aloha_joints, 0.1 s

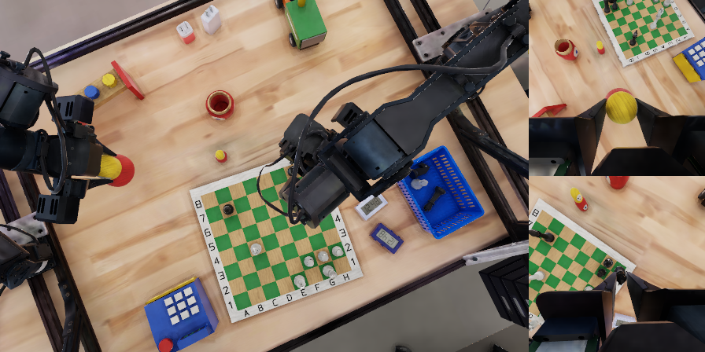R joints 16 108 85 -64 14 77, -63 -102 105, 22 12 -97, 48 -88 0, 14. L joints 30 72 56 -61 21 57, 68 222 146, -21 -36 -91, -87 50 0, 40. Camera -115 16 704, 10 -5 -99, -42 -91 0
[0.523, 1.261, 0.978, -1.065, 0.363, 0.996, 0.50, 0.287, 1.886, 1.491, -1.125, 0.239, 1.341, 0.18]

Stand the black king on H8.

[0.523, 1.261, 0.978, -1.065, 0.363, 0.996, 0.33, 0.287, 1.895, 1.445, -1.071, 0.235, 1.344, 0.00]
